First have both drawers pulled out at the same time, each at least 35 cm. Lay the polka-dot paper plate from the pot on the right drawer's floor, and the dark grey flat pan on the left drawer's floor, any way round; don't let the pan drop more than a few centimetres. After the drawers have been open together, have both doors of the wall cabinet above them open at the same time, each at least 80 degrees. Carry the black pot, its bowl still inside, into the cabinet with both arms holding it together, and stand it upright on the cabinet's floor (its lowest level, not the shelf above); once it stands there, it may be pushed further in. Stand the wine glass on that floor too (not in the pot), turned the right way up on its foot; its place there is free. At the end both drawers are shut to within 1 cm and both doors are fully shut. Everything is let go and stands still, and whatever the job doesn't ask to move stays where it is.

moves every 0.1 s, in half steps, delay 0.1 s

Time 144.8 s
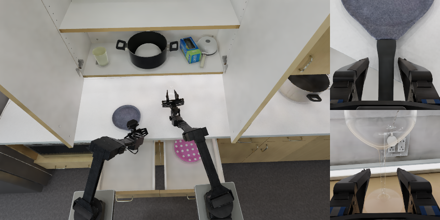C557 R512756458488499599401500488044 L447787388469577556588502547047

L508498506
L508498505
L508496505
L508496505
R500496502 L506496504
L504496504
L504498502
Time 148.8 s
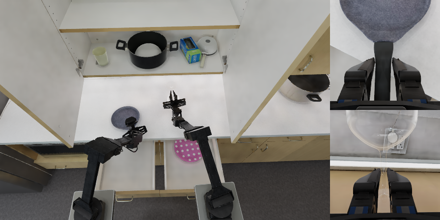C557 R515749450488501599402518488010 L447776387469577555588502547028

R500448440509500458491 L507450448502496500490
R497454448507498456491 L508470434502496502490
R497460458505500456491 L509484428502496500490
R498462466505502456491 L507488426504496502490
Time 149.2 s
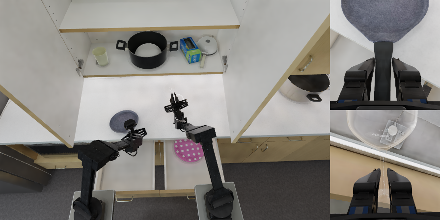C557 R516741440489501599413549490010 L448772374466578553586502552028

R498468470505502458491 L507490428504496502490
R496468470507502458491 L505492426504496502490
R496468470507502456491 L505494426502498502490
R498468470505502456491 L503494426502498502490
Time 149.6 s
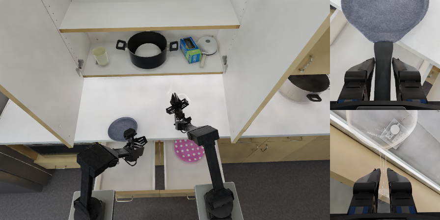C557 R516737436490501600427568492010 L448772362464577553584501555028

R498468470505502456491 L501496424502496502490
R498470470505502456491 L501498424502496502490
R498470472505502456491 L501500424502494502490
R498470474503502456491 L499502422502494504490
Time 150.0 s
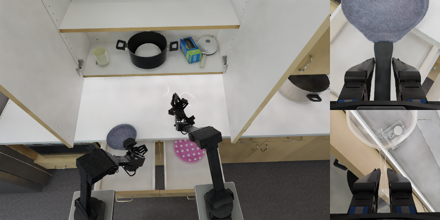C557 R517731431493501600452588496010 L449772346462577552581500558028

R498470476505502456491 L497502420500494504490
R495472478503502456491 L495502418500496504490
R497472480503502456491 L495502420500494504490
R497470482503502456491 L495504420500494504490
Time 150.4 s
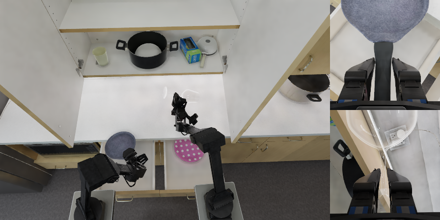C557 R518725428495500600478598499010 L450773332460577550579500562028

R497468484503500456491 L495506420500494504490
R497470484501500456491 L491506417500494504490
R497470488501500454491 L491502445500496506490
R497468490501500454491 L490500475502500506490
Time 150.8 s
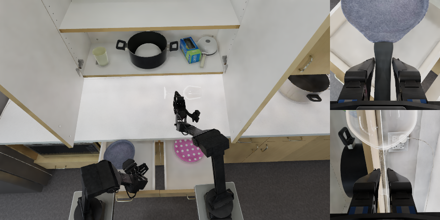C557 R519719426496500600503600500010 L451773321460577549577500564028

R495468492501500456491 L486500493502500506490
R496468494499500456491 L484500499
R496468496499500454491 L486500499
R496468500499500454491 L486500499
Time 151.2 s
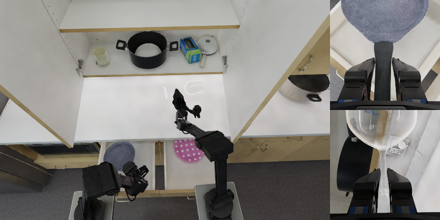C557 R520712425497502600535594500010 L451773321459577549577500564028

R496464504501500456491 L490500497
R494460506501500458491 L494500500
R494454508501500456491 L494502498
R493454510501500456491 L496502498
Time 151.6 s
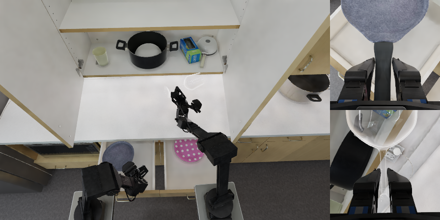C557 R520705426499503600560580498010 L450773321458576550577500564028

R491454509503500458491
R493454510503500458491
R491454509503500458491
R491450509503500458491
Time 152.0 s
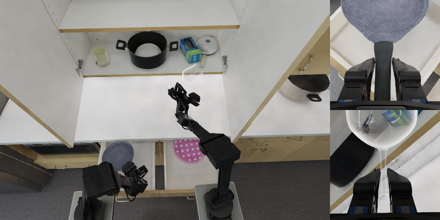C557 R521698427500503600580560498010 L450773321458576550577501564028

R493452510503500458491
R491452511503498458491
R491454513501498458491
R493452518501500458491
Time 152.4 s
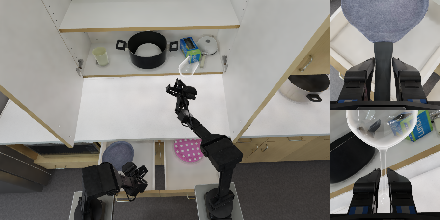C557 R521692429501503600593538498010 L450773321458576550577501564028

R495456520502500462491
R493460522502500468491
R495468520502500474491
R495480516501500486491
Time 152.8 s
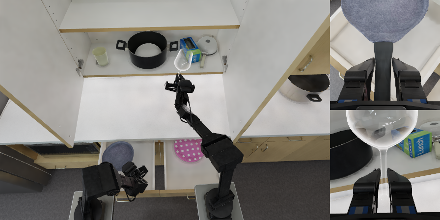C557 R520684432501502600599514498010 L450773320458576549577501564028

R495486514501500490491
R495490516501500488491
R495490518501500486491
R497494518499500486491
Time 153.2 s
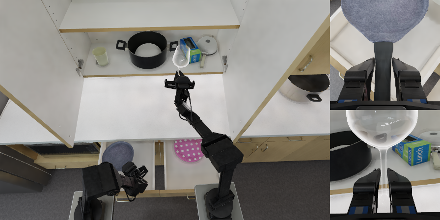C557 R520681433502501600600507498010 L450773320458576549577501564028

R497498518497500486491
R495504518497500488491
R495510516499500492491
R497514514
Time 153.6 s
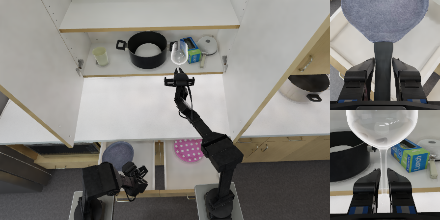C557 R520678434501501600600500499010 L450773320458576549577501564028

R497518512
R497520512
R497520512
R495520512
R499514510
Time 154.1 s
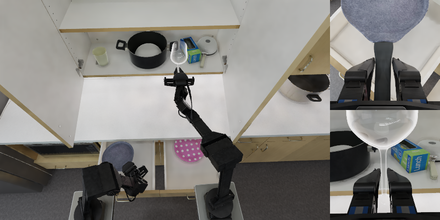C557 R519679434501502600600499499010 L450773320458576549577501564028

R500508506
hold
hold
hold
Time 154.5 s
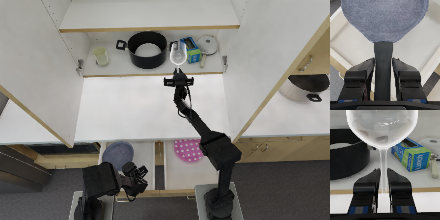C557 R519680436501502600600499499010 L450774320457576550577501564028

hold
R502498526 L498530502
R501500554 L498560502
R503500550 L500560500
R503502554 L506564502502500500490
R500498562 L506572504
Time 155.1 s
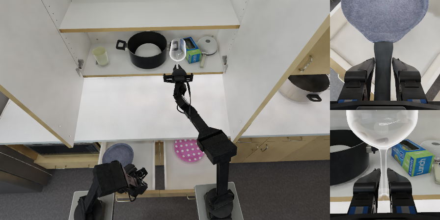C557 R519680444502502600600498498010 L448783320456575550577502564028

R499500552 L504560502
R499498554 L506564502
R498496562 L506572504502498498490
R499496552 L504562504
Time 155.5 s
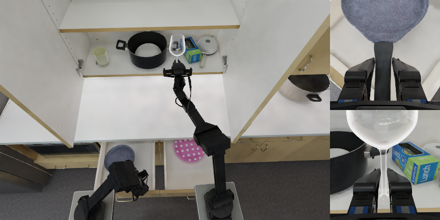C557 R519681456502502600600497498010 L449796321456574551578502563028

R499492554 L501558518
R498490562 L498562534
R495492546500498506491 L494548532
R498500538501498508491 L491534548
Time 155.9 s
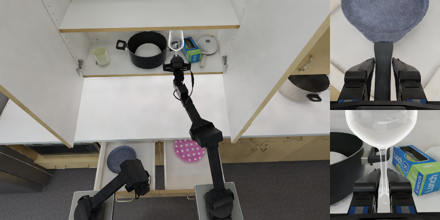C557 R519682465503503600600496497010 L448805325457574552578502562028

R498504536501498508491 L490528561
R496504526502498506491 L493520554
R497512514502498506491 L490518559
R496516506504498504491 L492518568
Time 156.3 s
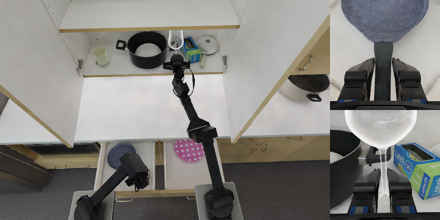C557 R519686470503504600600498497010 L447809333457574551578502563028

R496508502 L494514558
R496510500 L491520548500496496490
R496514498 L495528542
R496516498 L500534532498498496490
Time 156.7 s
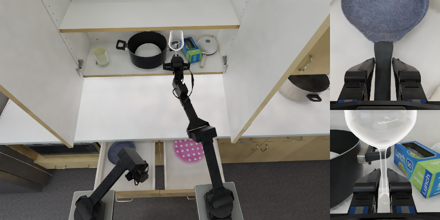C557 R519688471503502600600499497010 L446813342457575551578502563028

R498514498 L498534524498496496490
R498504498 L501532516498496496490
L501530512498496496490
L503524510498498496490
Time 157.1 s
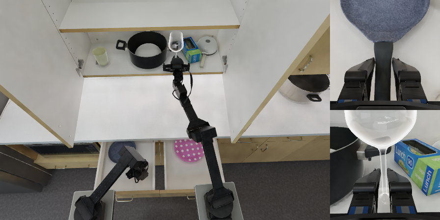C557 R519690471503501600600498497010 L445820344457575550578503563028

L504514506498498496490
L503514508498496494490
R498504498 L503516508498496494490
L501518508498496496490
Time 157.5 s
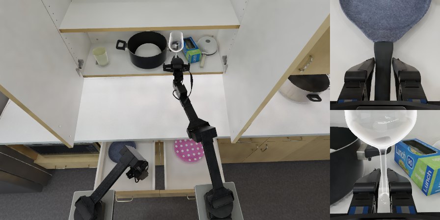C557 R519690471502502600600499498010 L445822345458576549578503563028

L503518508498496496490
L502514506498496496490
L502508506500496496490
L502504506
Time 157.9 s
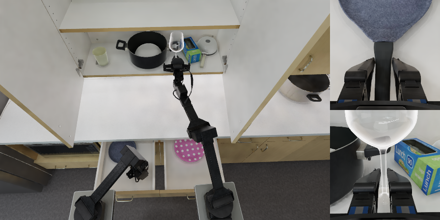C557 R519690471502502600600499498010 L445824345458576549578503563028

L502502506500496496490
R496500498 L504500506
R496500498 L502500504
L502500504
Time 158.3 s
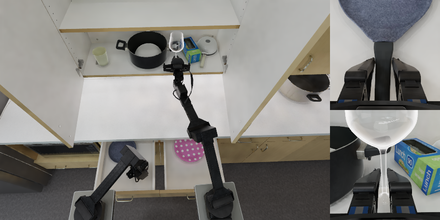C557 R519690470502502600600499498010 L445824345458577549578503563028

L502500504
hold
hold
hold
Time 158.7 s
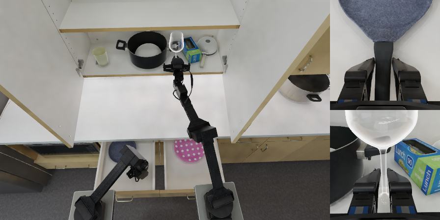C557 R519690470502502600600499498010 L445825346458577548577502563028

R500500500500498500531 L502498502500500498519
R498500500500498500531 L502498502500500498519
R500494500500500502523 L500498500500500500516
R502490500502500502505
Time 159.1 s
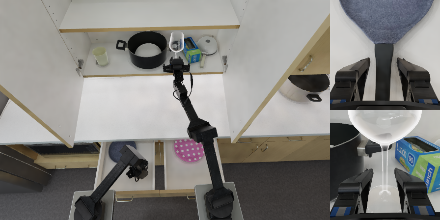C557 R519692470501503600600499499039 L445825346458577548577502564045

R500490500
R498488500
R502490500
R502492500 L500474500
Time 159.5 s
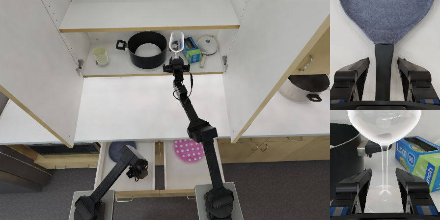C557 R519691470501503600600499499040 L445824346458577548577501564046

R500492500 L498448498
R501492490 L498430496
R499494478 L494422494
R502494470 L495418492
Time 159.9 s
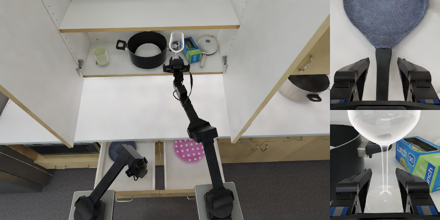C557 R519691469501502600600500499040 L445814346459577549577501564046

R502492474 L495440490
R497494460 L495440492500506498500
R494500441 L494432494502512496500
R490496429 L496422498502516494500
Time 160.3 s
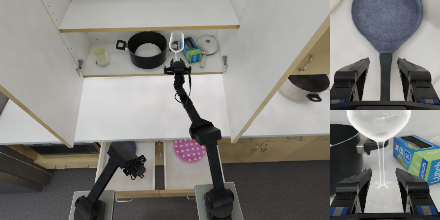C557 R520691463502502600600501498040 L444801346461577550578499562046

R489496449 L494448496502510496500
R490500443 L492448499505512492500
R494506430 L490438501507518490500
R495504416 L488424505509522487500
